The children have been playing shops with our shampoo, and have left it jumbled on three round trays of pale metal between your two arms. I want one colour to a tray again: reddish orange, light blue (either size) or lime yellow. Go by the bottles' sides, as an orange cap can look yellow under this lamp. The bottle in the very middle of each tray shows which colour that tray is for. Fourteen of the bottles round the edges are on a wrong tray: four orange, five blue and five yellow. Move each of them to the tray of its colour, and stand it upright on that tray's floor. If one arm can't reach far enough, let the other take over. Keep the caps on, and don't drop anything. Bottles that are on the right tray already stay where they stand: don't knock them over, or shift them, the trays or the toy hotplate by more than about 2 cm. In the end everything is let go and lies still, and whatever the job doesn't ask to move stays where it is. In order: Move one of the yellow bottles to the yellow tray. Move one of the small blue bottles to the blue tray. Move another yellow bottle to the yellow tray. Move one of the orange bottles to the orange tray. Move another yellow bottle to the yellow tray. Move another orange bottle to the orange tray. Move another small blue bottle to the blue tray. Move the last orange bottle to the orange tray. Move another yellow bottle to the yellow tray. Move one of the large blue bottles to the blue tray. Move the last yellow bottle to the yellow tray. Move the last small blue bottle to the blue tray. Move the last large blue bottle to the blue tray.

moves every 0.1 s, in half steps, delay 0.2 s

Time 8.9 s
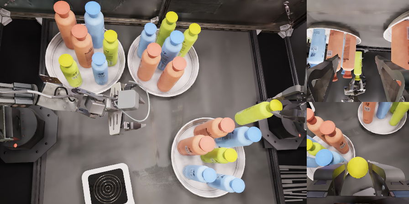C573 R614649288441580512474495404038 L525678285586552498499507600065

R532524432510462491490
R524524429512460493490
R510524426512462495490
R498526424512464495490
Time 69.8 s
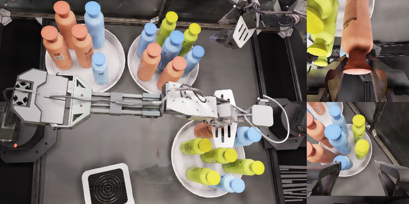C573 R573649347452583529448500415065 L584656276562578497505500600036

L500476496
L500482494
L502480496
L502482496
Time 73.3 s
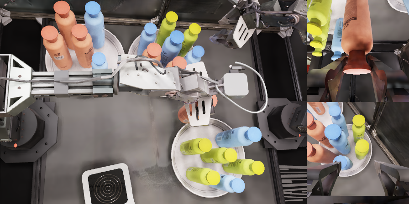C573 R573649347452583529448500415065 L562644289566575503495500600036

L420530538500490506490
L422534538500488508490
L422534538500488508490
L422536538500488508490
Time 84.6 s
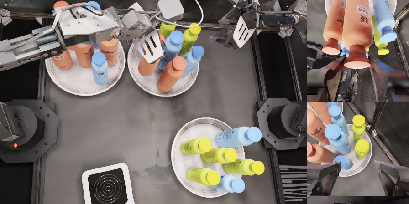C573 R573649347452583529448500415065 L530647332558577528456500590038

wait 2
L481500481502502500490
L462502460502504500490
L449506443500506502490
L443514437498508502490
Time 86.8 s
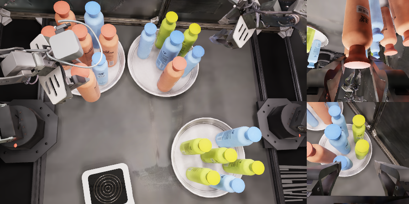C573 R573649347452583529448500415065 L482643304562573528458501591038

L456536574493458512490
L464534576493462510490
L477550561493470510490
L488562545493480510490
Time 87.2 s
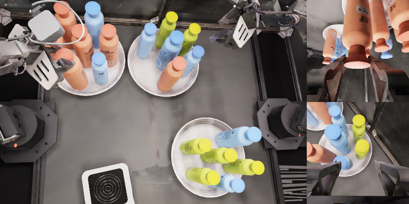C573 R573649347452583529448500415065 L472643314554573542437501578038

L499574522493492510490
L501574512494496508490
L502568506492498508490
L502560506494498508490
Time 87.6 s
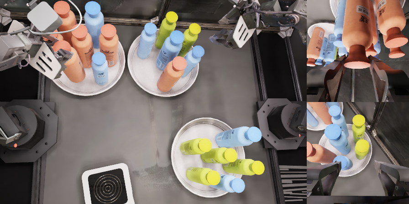C573 R573649347452583529448500415065 L468648322547573549428500569038

L500554506494498508490
L500548504494500508490
L498546504494498508490
L498548504493498510490
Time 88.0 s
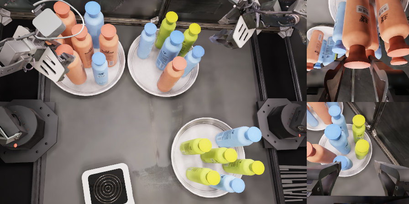C573 R573649347452583529448500415065 L469654322547573549428501569038

L498548504494498508490
L498544504494498508490
L498538502494498508490
L498532504494498508490
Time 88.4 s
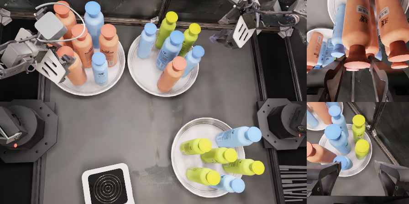C573 R573649347452583529448500415065 L469657322547574549428500569038

L498530502494500508490
L498530502494498508490
L498530502494498508490
L500522502496500506490
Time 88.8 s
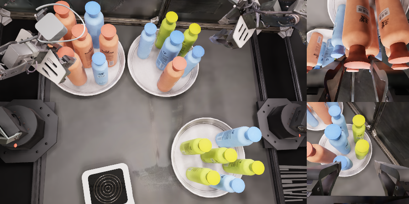C573 R573649347452583529448500415065 L469658322547574549428501569038

L500514500
L500508500
L500506500
hold
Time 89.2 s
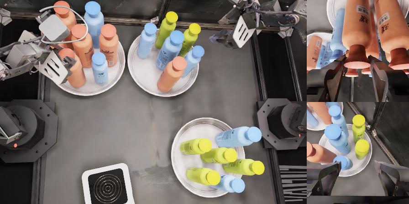C573 R573649347452583529448500415065 L469661323545576547427500569038

hold
L498502500498500502528
L500502500498500502528
L500502500498500502524
L498500500500498500507
hold
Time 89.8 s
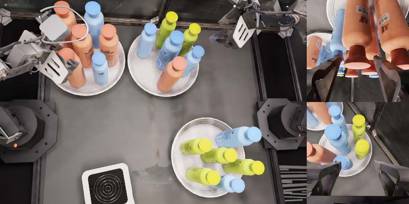C573 R573649347452583529448500415065 L469661323545576547427500569061

hold
hold
L502466498498500502500
L502432498496502504500
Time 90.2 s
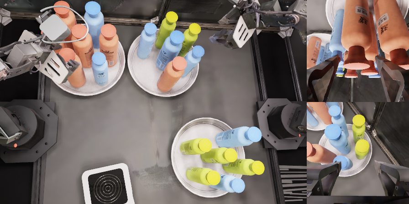C573 R573649347452583529448500415065 L468661323544576547427500568064

L526436499494510508500
L546454498490516509500
L566484495487524513500
L570498496487524513500
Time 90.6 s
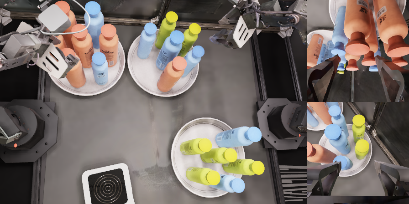C573 R573649347452583529448500415065 L470653323543579544428500570064

L554504497492518510500
L542510498494512508500
L536512502496510506500
L534514502496508506500
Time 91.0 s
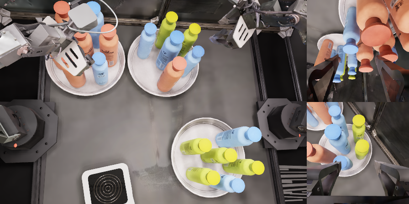C573 R573649347452583529448500415065 L480654322540585533437500578064

L528510501498508504500
L524504501500506502500
L518504501
L512506503
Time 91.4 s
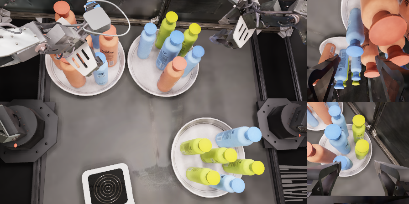C573 R573649347452583529448500415065 L484657322537588528440500580064

L510506505
L506510502
L504512502
L500512500
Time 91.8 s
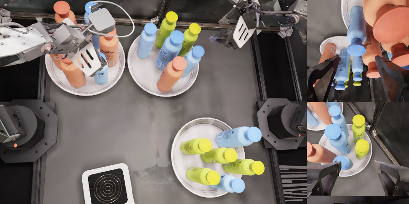C573 R573649347452583529448500415065 L487659323538588528441500581064

L500506500
L498504498
hold
hold
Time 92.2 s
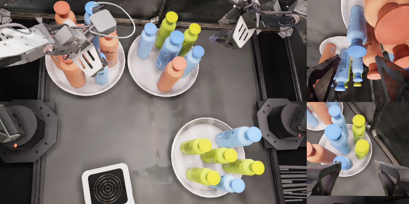C573 R573649347452583529448500415065 L487660323538588528441500581064

hold
hold
hold
hold
hold
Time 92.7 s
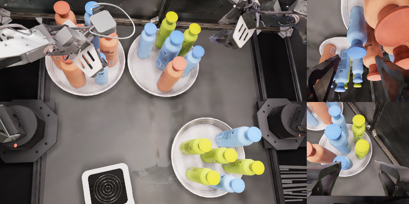C573 R573649347452583529448500415065 L487660323538588528441500581064

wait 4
L506522504
L512546509
L514552509
L510544508
L506526506498500500460
L502514504498500502460
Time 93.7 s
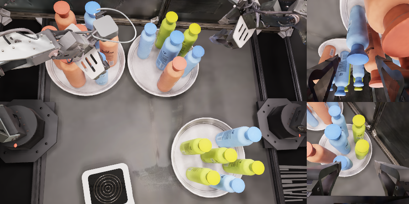C573 R573649347452583529448500415065 L489666324539588528442500581064

L500508502498498502460
L498504502498498502466
L500506500498500502466
L500504500500500502466
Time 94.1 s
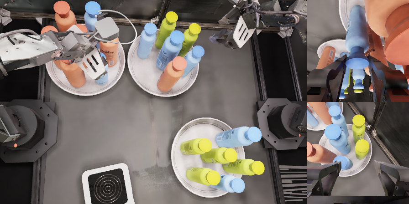C573 R573649347452583529448500415065 L489668324539588528442500581034

L498486502
L500468500
L502430502
L506398504
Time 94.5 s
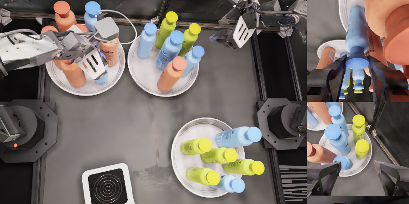C573 R573649347452583529448500415065 L489668324538588528442499581034

L508416502
L508448500502500494490
L506472498502500494490
L506478500502500494490
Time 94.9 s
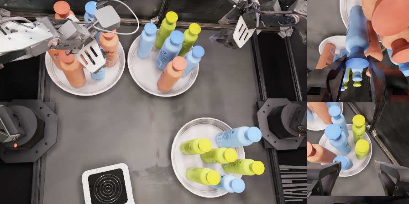C573 R573649347452583529448500415065 L488658325536589527441499581034

L508478500502500494490
L508480500502500494490
L506482498
L504490498
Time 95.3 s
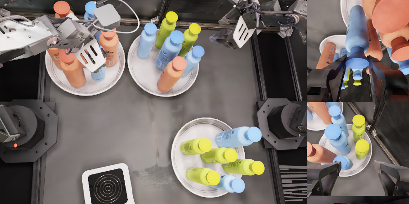C573 R573649347452583529448500415065 L489656325536589527441499581034

L502494500
hold
hold
hold
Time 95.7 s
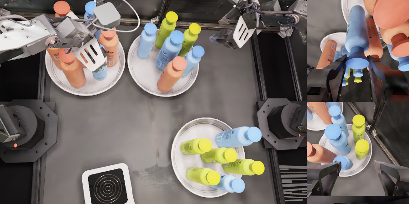C573 R573649347452583529448500415065 L489655324538588528442500581034

L526500497500506500490
L552500493500514500490
L577502492500518500490
L586504496500518500490
L588504506500516500490
L585504512500514500490
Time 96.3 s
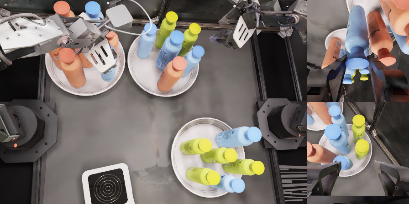C573 R573649347452583529448500415065 L498654323540588525447500585034

L585504518500510500490
L583506520500508502490
L583504524502508500490
L583502524502506500490
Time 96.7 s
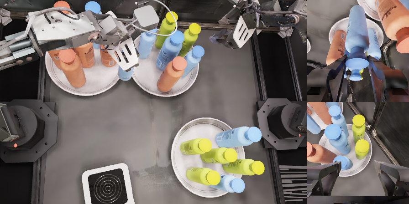C573 R573649347452583529448500415065 L512654326542588522452500588034

L573506522502506500490
L565512519
L539532512
L522542505
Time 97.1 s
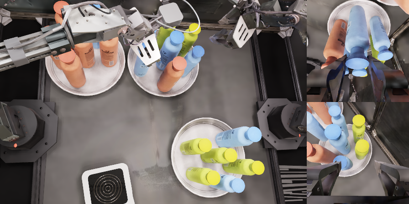C573 R573649347452583529448500415065 L524655330542588521455500589034

L512542501
L502534496
L498532496
L496532496
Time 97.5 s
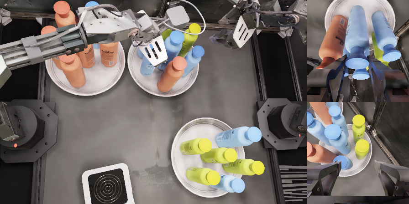C573 R573649347452583529448500415065 L530659332543588522455500589034

L496532496
L494530496
L494528496
L494528496
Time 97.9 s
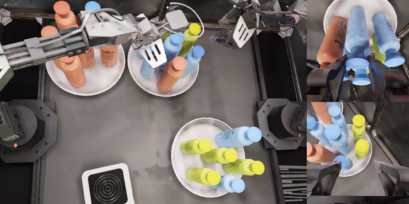C573 R573649347452583529448500415065 L531664332543588522455500589034

L494530496
L494526498
L494518498
L494514498
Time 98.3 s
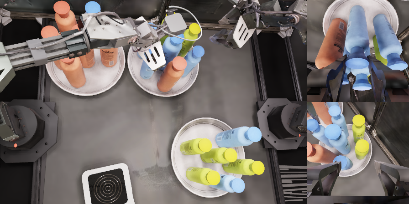C573 R573649347452583529448500415065 L531666332543588522455500590034

L494512498
L492512498
L494510498
L496508498
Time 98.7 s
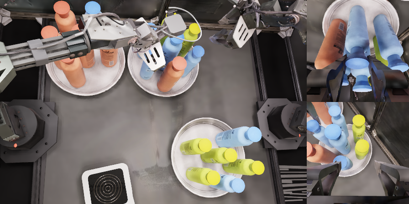C573 R573649347452583529448500415065 L531667332543588521455500590034

L496506498
L494508498
L494506498498502502532
L494506498498502502532
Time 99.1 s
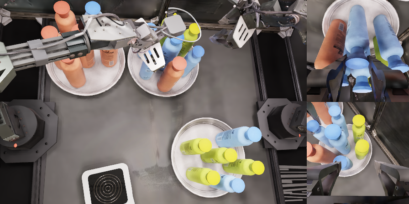C573 R573649347452583529448500415065 L531668332543588522456500590034

L496506498498502502528
L498502500500500502509
hold
hold
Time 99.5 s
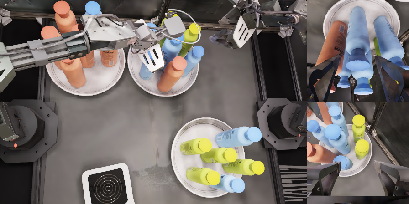C573 R573649347452583529448500415065 L530669331543588521457500590064

hold
hold
L492464498500500496500
L484428493502500494500
L503412482505504488500
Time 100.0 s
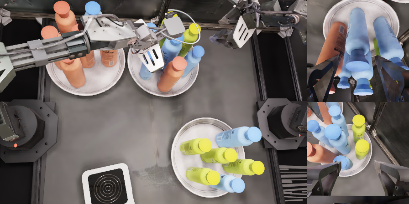C573 R573649347452583529448500415065 L530669331542588521457499590064

L527406477509508482500
L552424469509512480500
L564432461509516478500
L566440463509514478500
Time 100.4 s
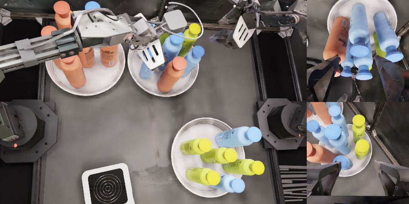C573 R573649347452583529448500415065 L530658329546586521458500591064

L560452469507512482500
L547462476505510486500
L541482482505508490500
L537494488505506490500
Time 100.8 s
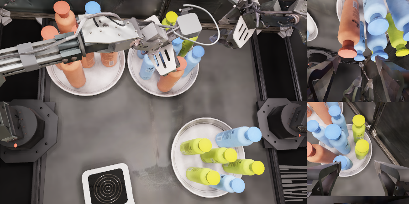C573 R573649347452583529448500415065 L540650323556580521465500594064

L535498488502506492500
L527496489502506492500
L518502493502504496500
L514504495
